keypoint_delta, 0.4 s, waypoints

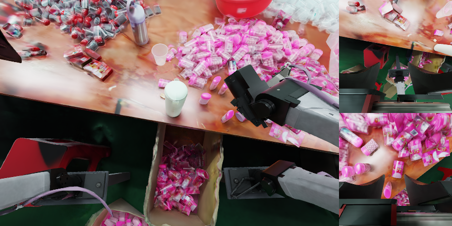R 285 484 196, 52 73 45, 66 -1 -75, 61. L -361 248 215, 1 88 48, 100 -1 0, 87. Camera 558, 1 94 34, 100 -1 0

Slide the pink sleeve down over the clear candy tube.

R512503515516509484498510460 L500500500500500500500500500
